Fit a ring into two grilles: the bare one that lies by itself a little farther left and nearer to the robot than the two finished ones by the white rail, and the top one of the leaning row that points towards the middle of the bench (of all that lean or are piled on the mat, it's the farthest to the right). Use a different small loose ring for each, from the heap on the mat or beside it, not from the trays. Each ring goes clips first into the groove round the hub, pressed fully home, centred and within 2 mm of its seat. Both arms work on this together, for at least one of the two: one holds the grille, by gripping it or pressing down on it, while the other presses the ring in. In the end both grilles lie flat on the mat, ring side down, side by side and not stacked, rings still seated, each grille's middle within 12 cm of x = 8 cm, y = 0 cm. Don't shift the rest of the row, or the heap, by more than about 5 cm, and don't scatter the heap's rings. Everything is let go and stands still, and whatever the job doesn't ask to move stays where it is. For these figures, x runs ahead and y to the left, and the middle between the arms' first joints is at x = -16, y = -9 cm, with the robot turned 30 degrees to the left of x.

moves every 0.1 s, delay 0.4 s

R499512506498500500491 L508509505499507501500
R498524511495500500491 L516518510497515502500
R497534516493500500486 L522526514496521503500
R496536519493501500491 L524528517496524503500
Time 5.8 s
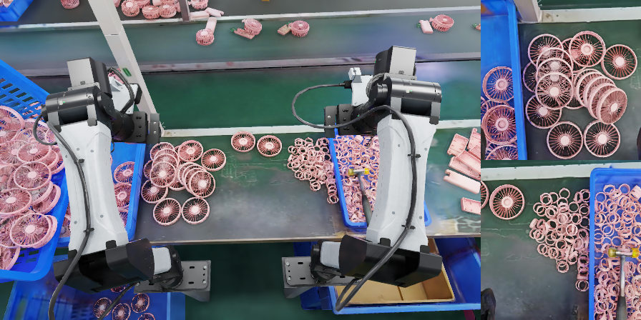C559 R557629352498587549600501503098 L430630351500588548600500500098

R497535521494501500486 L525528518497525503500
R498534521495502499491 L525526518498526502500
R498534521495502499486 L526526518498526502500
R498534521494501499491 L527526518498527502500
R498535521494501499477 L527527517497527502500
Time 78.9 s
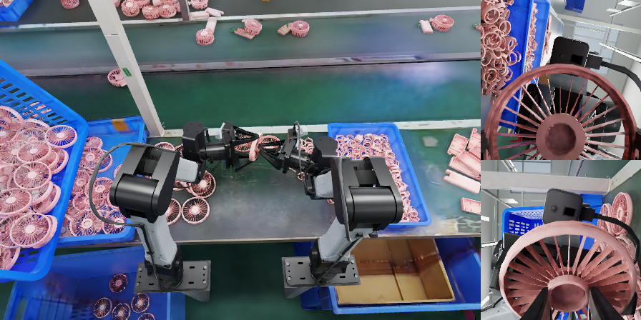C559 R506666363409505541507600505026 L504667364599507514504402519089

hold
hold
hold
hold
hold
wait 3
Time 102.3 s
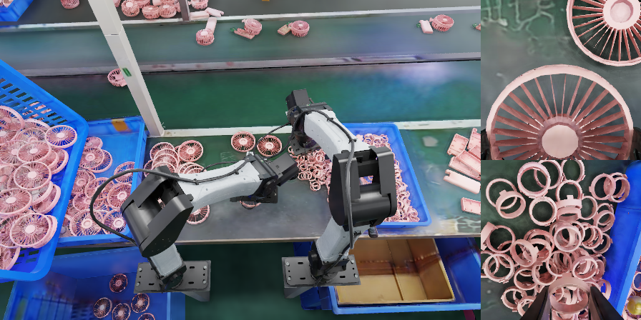C559 R550681370530592525592465519026 L500690336490594532599511500088

R498495466494511512500 L510517498499502497490
R498495468494510512500 L511510500500502496490
R499494468495510512500 L509508500501502496490
R499494475496508508500 L506507499
R497494478497506507500 L506505499
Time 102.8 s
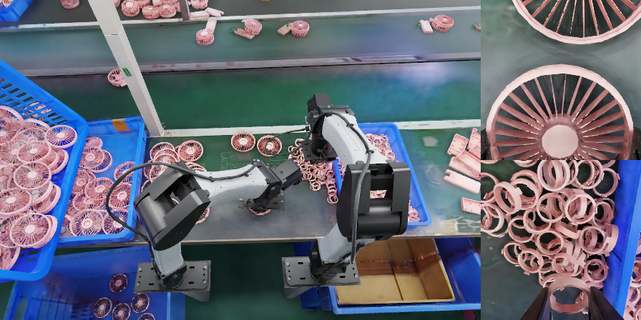C559 R554681357518598512598481503026 L506699334497597524600504496088

R496494480497506507500 L506502499
R497494480497506507500 L505501499
R499494480497506506500 L504501498
R498494481497505506500 L504501498
R498494481497504505500 L504501498
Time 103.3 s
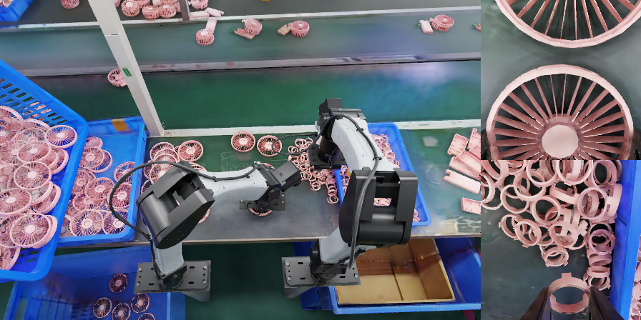C559 R556681350508600504599492493026 L508702334500597526600501496088

R497494482497504505500 L504501498
R497494484498503504500 L503501498
R496494487499503503500 L504501498
R496494489499502503500 L504501498
R496494491 L504501498
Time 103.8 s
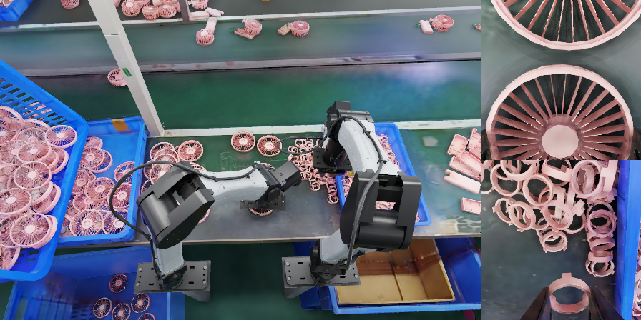C559 R557681346503600501599497488026 L508702334500597526600501496088

R496494491 L503501498
R496494491 L503501498
R496494492 L503501498
R496494492 L503501498
R497494492 L503501498
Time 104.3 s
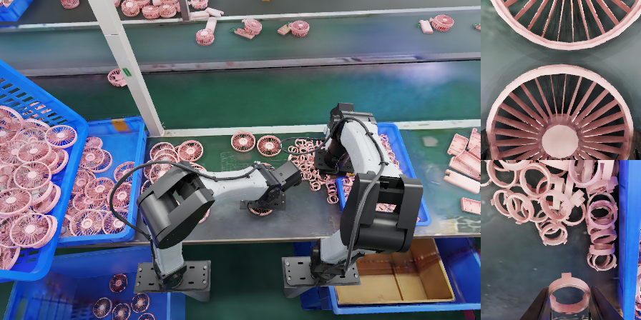C559 R557681344501600500599499486026 L508702334500597526600501496088

R497494492 L502501498
R497494492 L502500499
R497494492
R497494492
R497494493
R498496495
R499498497
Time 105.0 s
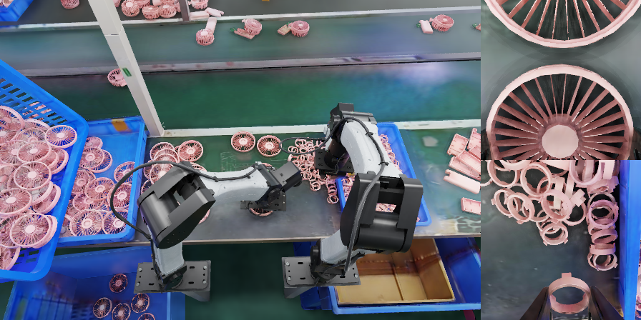C559 R557681344501600500599499485026 L509702334501597525600501495088

hold
hold
hold
hold
L500500500500500500514
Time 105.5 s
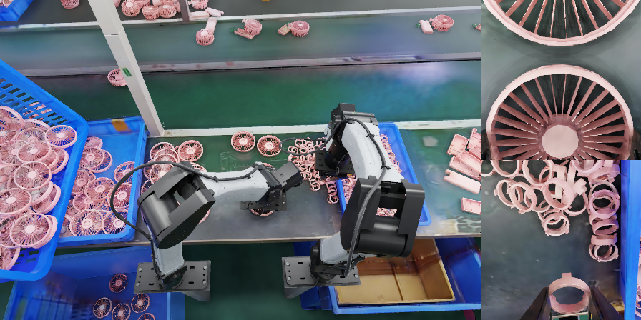C559 R556679342500600499599500485026 L509702334501597525600501494088

L500500500500500500511
L500500500500500500509
hold
L500485500
L500471500
L499467499500497495492
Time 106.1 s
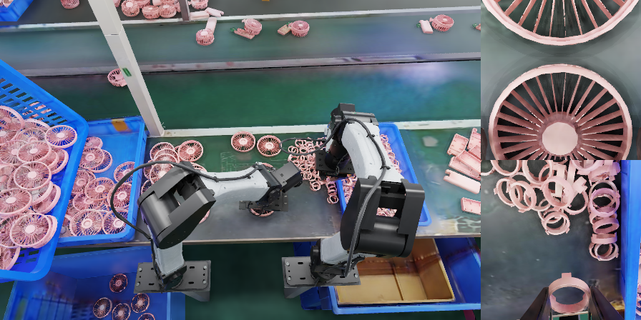C559 R556679342500600499599500485026 L509702334501597525600501494097

L499466499501494489492
L495474496502490483483
L493484495502486480487
L493491497501484477481
L498492500502483474487
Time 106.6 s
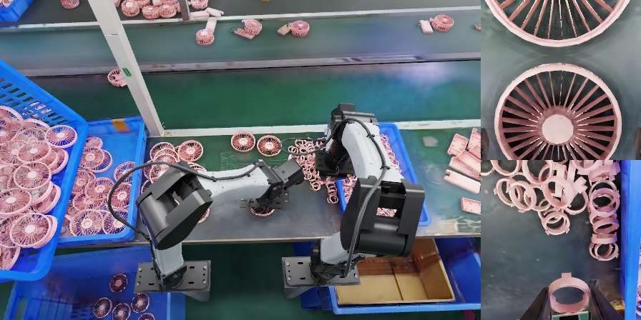C559 R556679342500600499599500485026 L509698334502597525600499494093

R485503498499507500500 L503489503503483472481
R470506496499513501500 L506486504504483472487
R470507495498513501500 L509485506503486477493
R466509495498517501500 L508486506503486477487
R465509496498522501500 L507487506503486476487
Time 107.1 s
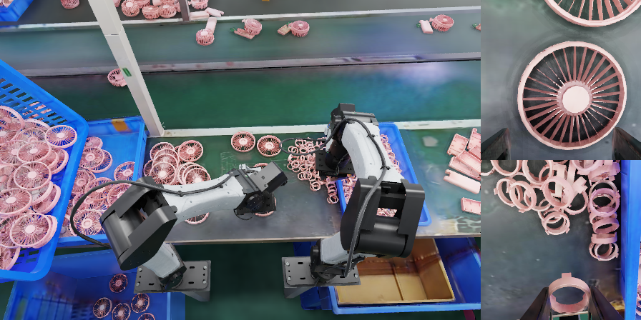C559 R556679342500600499599500484026 L504695329517595527598480507063

R470509496498519500500 L504488504503488479493
R467509497499520501500 L504486505503487478487
R465510498499523501500 L506484506504486476488
R470509498499520501500 L505485506504488479493
R466510497499521501500 L504485506503487478487
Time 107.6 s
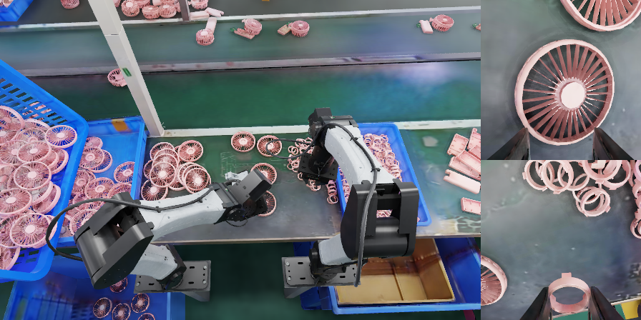C559 R543681339498600496595501469026 L504695328534588534588458521042

R464512497498523501500 L506483507504486476487
R470511498498519500500 L504484506503488478493
R467513497497521500500 L504484506504488477483
R466515497496523500500 L505481507505487476483
R470514498496519500500 L505482506504488478495
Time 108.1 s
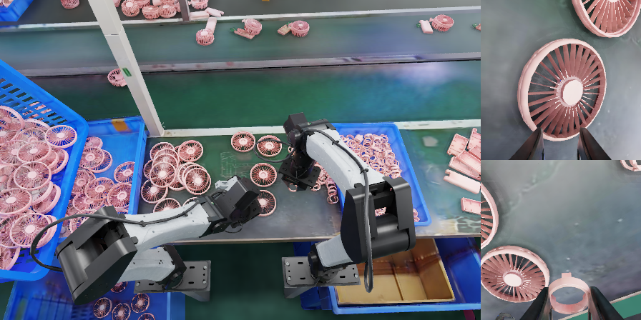C559 R530683337495600496586502449026 L503695327545579541576442530021

R471515498497518500500 L504485507504489481500
R475514499498517499500 L506486508505491484500
R476514499498516499500 L504490508505492486500
R484513499498511499500 L504489508504494489500
R491515501498508499500 L504493508504495491500
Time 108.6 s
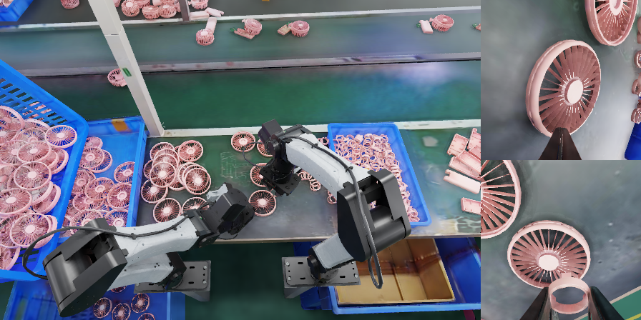C559 R516686335491599494571502430026 L501695326554568549557427538000

R496517501498505498500 L504496508503496492500
R497520499498503498500 L502501506503496494500
R498517499 L502498506503497494500
R498516499 L503492506504497494500
R498515500 L504488507504497494500
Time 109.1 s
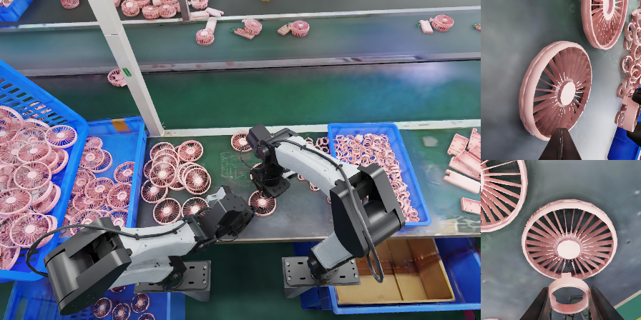C559 R510688334489599495561502421026 L502696326557563552550423539000

R499518499 L503489506503497494500
R499519499498499498500 L502490506503497495500
R499516499 L502491506503497495500
R499513499 L501491505502497496500
R499510499 L501492505502497496500
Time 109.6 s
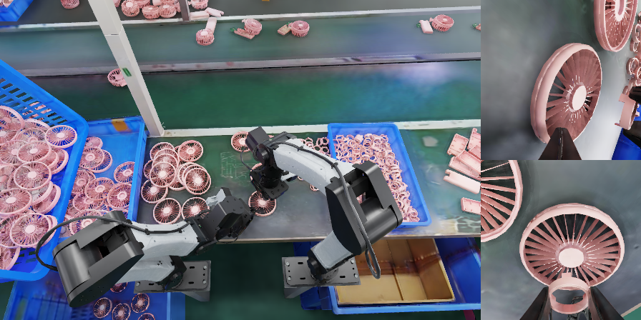C559 R510692334489599494559502419026 L502698326557563553549422539000

R500509498 L501492505502497496500
R500509498499498498500 L501492505502497496500
R500509498499498497500 L501492505502497496500
R501508497498498497500 L501492505502497496500
R501508498498498497500 L501492505502498497500
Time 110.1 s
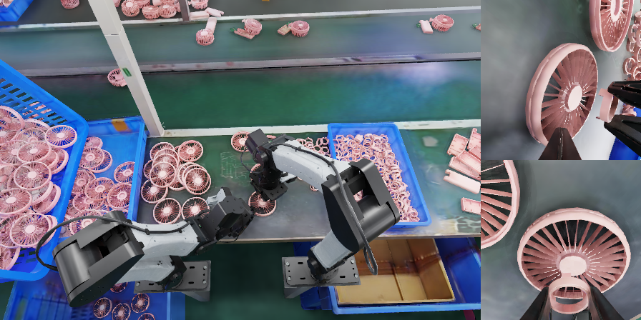C559 R509694335489599494559502419026 L502697327558562553549422539000

R501508498498499497500 L501492505502498497500
R501508498498499497500 L501493504502498497500
R501508498499499497500 L501493504502498497500
R501508498499499497500 L501492504502498497500
R501508498498498497500 L501493504502498497500
R501508498499498497500 L501493504502498497500
R501508498498498497500 L501493504502498497500
R501508498498498497500 L501493504502498497500
R501508498499498497500 L501493504502498497500
R501508498499499497500 L501493503502498497500
R501508498499499497500 L501494502502499497500
R501508498499498497500 L500496501
R501508498499498497500
R501508498498498497500
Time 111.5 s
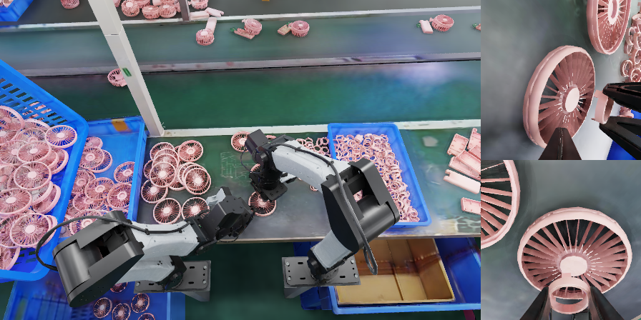C559 R509694334489599495559502419026 L502697327558561554547421539000

R502508498499498497500
R502508498499498497500
R502508498499498497500
R502508498499499497500
R501508498499499497500
R501507498499499497500
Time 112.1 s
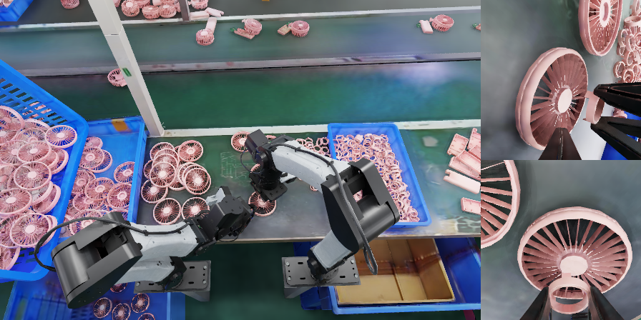C559 R509694334489599495559502419026 L502696328558559556545419538000

R501506499499499498500
R502506499
R502506499
R503509498 L501506501
R503511498 L501511501
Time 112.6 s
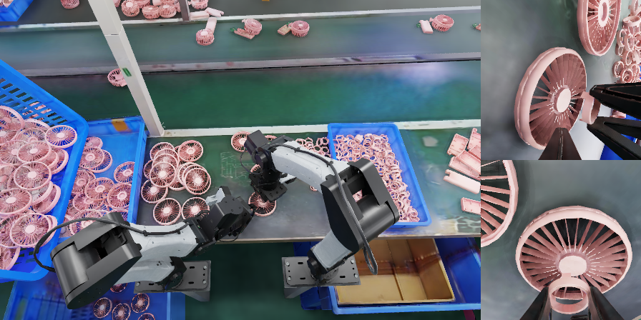C559 R509694334489599494559502420026 L502696328559559556545419538000

R503510498 L501512501
R502510500 L501510500
R501509500 L503506501
R502510500 L502506501
R502509500 L502508501
R502507500 L502508501
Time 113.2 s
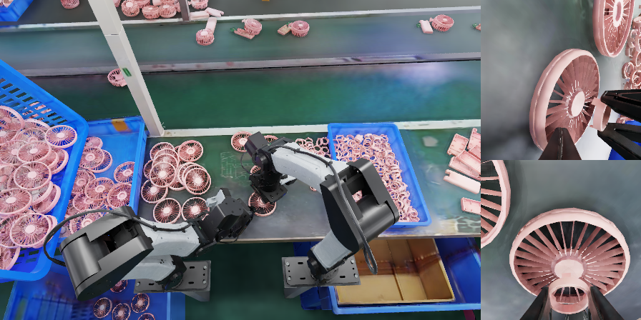C559 R509696334489599494559502420026 L502699327558560555546420538000

R502507499 L502509501
R502506499 L500509499
R502506499 L498509498498500502500
R502506499 L497509498498500503500
R502506499 L497509498498500504500
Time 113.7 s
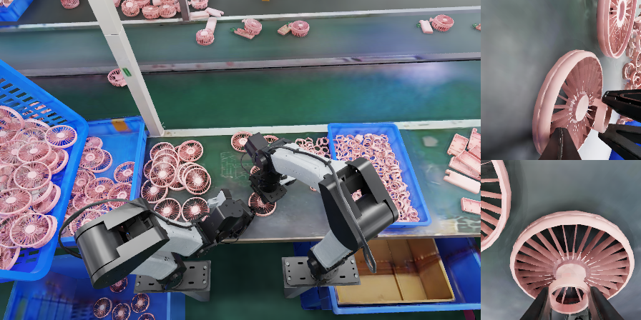C559 R509697334489599494559502420026 L503700328559557556544418537000

R502506499 L497509498498500504500
R502506499 L496509498498500504500
R502506499499499498500 L496509498498500504500
R502505499 L496509498498500504500
R502503500 L496509498498500504500
R501502500 L496509498498500504500
R501502500 L496509498498500504500
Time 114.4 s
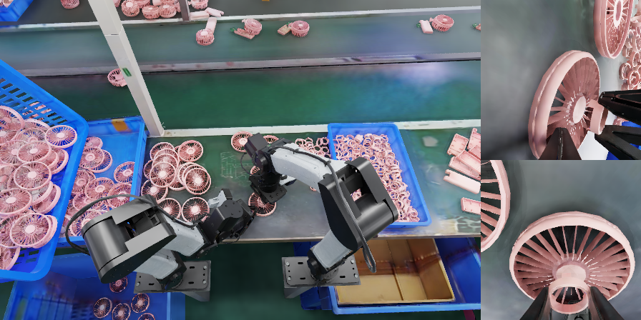C559 R509697334489599494559502420026 L503700328560556557543417536000

R502502500 L496509498498500504500
R501502500 L496509498498500504500
R501502500 L497509498498500503500
R501501500 L497509498498500503500
R502501500 L497508498498500503500
R502502500 L496508497497500504500
R502501500 L496509497497500504500
R502502500 L496509497497500504500
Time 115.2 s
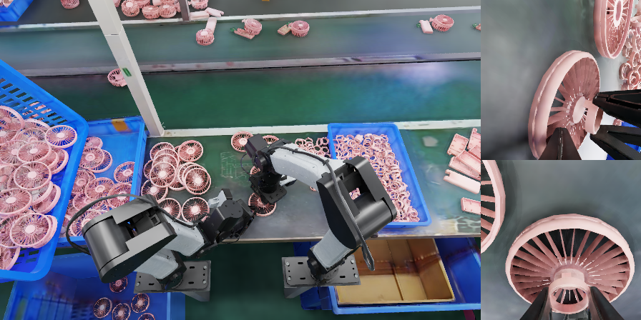C559 R509698333490599493559501420026 L503700328560556557543417536000

R501501500 L496508497497500504500
R501501500 L496508497497500504500
R501501500 L496509497497500504500
R502501500 L496509497497500504500
R502502500 L496508497497500504500
R501501500 L496509497497500504500
R501502500501499497500 L496509497497500504500
R501502500502499496500 L496508497497500504500
R501503500503499495500 L496509497497500504500
R502503501503500495500 L496509497497500504500
R503502502503501496500 L496509497497500504500
R503501502502501497500 L496508497497500504500
R502501502 L496508497497500504500
R502501501 L496508498498500503500
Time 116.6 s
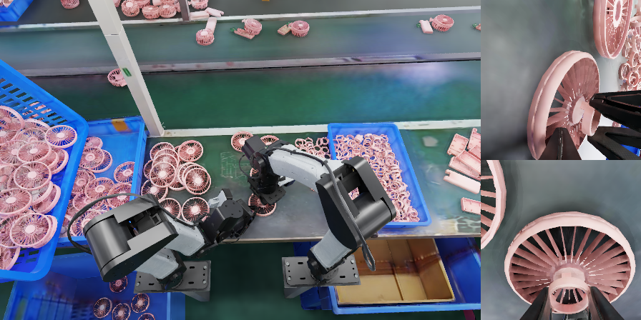C559 R509698333492600495561501421026 L503701329560556557543417536000

L496508498498500503500
L496508497498500503500
L496508497498501503500
L496508497498501503500
R501502500 L496508497498501503500
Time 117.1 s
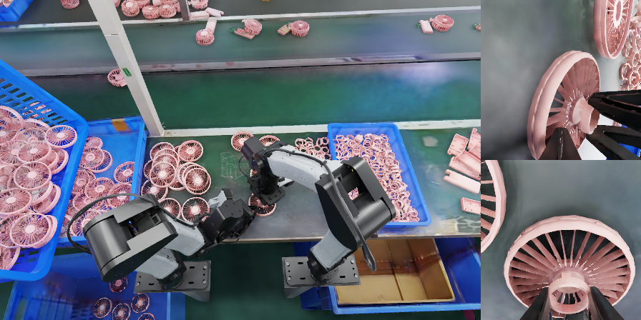C559 R509699333494600496561501420026 L503701329560556557543417536000

R501503501 L496508497498501503500
R501505501 L496508497498501503500
R500506501 L496508497498501503500
R500507501 L496508497498501503500
R500507501 L496508497498501503500
R500508500 L496508497498501503500
R501508501 L496508497498501503500
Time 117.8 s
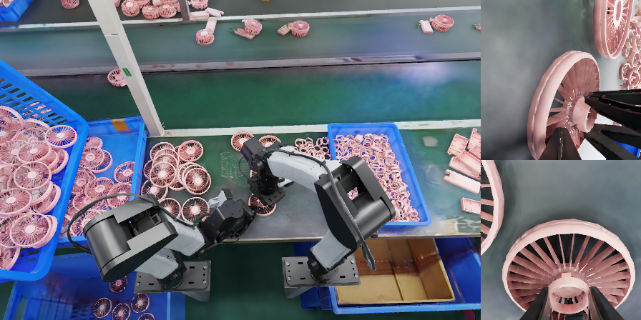C559 R509699333495600497560501420026 L503701329560556557543417536000

R501506501 L496508497498501503500
R501506501 L496508497498501503500
R501506501 L496508497498501503500
R501506501 L496508497498501503500
R501506500 L496508497498501503500
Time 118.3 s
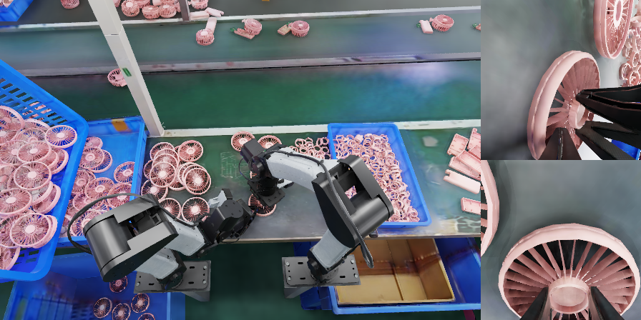C559 R509701333495600497560501420026 L503701329560556557543417536000

R501506500 L496508497498501503500
R501506500 L496508497498501503500
R501506500 L496508497498501503500
R501506500 L486500488498501503500
R501506500 L477493480498501503500
R501506500 L477494480498501503500
R501506500 L478489481
R501506500 L476489480498500503500
R501496500 L477488485497501501514
R500486500 L481486494498502499508
R500478502501500501500 L487496504496505500511
R499470503503499503500 L496493509497509498500
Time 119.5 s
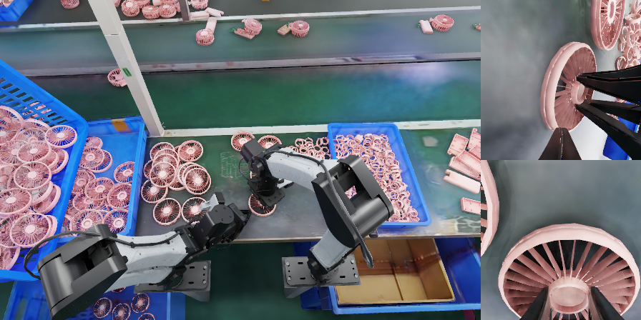C559 R509701333495600497560501420026 L496696322561557556544418536000

R498466508507498507500 L507479513501513491513
R498466511510496511500 L516468515504516487509
R497470515513494515500 L521459518507517484513
R496474517516492518500 L523452521510518482509
R495477517517490521500 L523449522512518481513
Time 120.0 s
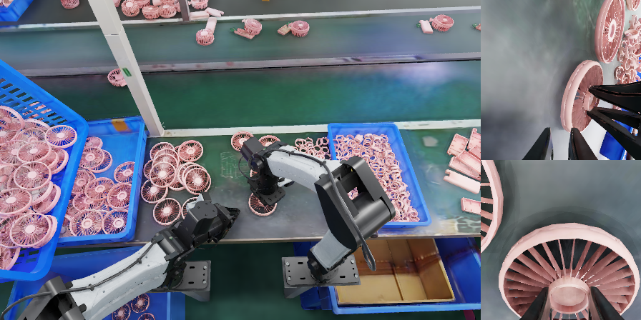C559 R509696334494600498561502421026 L487695324560559554542420542017

R493478518518488522500 L521449523513517481509
R490476522520488523500 L520450523513517482513
R487474524522487523500 L518451523513516483509
R486473524523487524500 L517450524514516483513
R486471525524486524500 L515452523514516483509
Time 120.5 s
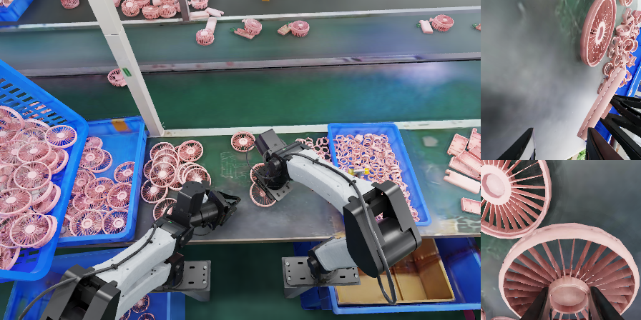C559 R511689337478597511562523425026 L489691330570555545537417542036

R487469525525486524500 L513454523514515483513
R486467525526486524500 L512455522513515484509
R486465525527486524500 L511454522513515484513
R486463525527486525500 L511454522513515484509
R487461525528485525500 L509456521513514485513
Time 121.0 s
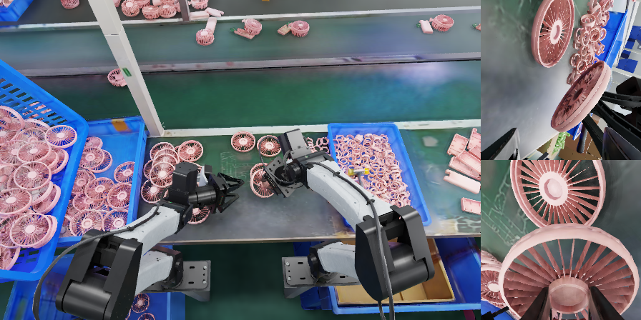C559 R511685344452584527558553438026 L491682339583541536528411537058

R487460525529485524500 L508458519512514485509
R487461523529485524500 L507458519512514485523
R488462522529485524500 L506459520511513485519
R490460521530486524500 L506460520510513486510
R491457521531486524500 L505460519510513486500
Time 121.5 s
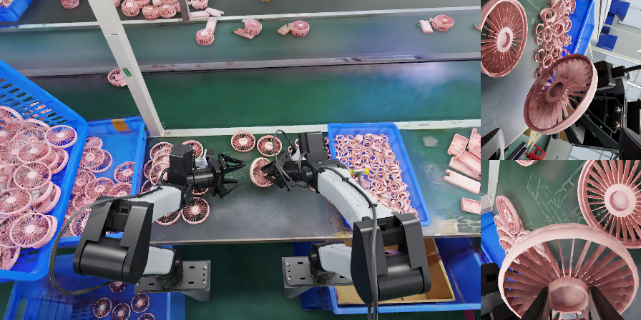C559 R510678351431562537545578456026 L493674348592527528518407531079

R492455520531486523500 L504469512510511488500
R494454518531487522500 L503478505509509491500
R495458512527489517500 L502483499508507494500
R496463507524490513500 L501488498509506495500
R497467504522491510500 L500492497508504496500
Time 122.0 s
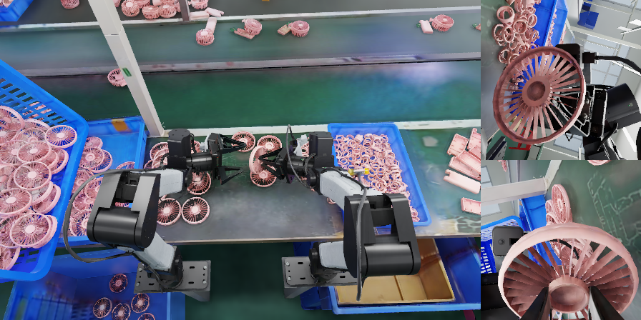C559 R508674358416536540527593475026 L494667357597515520509404528097

R499474503519492508500 L500496497508504497500
R500479500516494506500 L499495496507503498500
R500483497514495503500 L499492497507503498500
R500487496512496502500 L499491497507503498500
R500492496510496501500 L499491497507503498500
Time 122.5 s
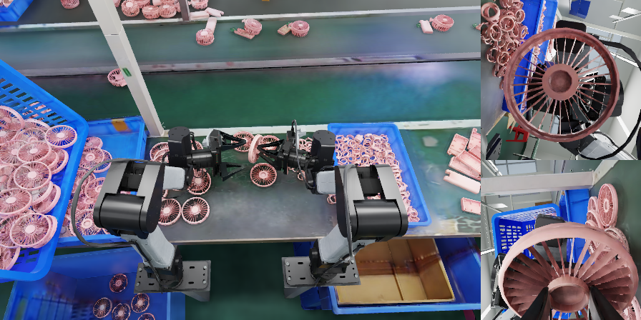C559 R506668363408511538509599493026 L495667357598510516505403525097

R501497497509496500500 L500491497507503498500
R501495497508497500500 L500491497507503498500
R501492497509497500500 L500492497506503498500
R501491497508497500500 L499493498505502498500
R501491498508497500500 L499494498504502499500
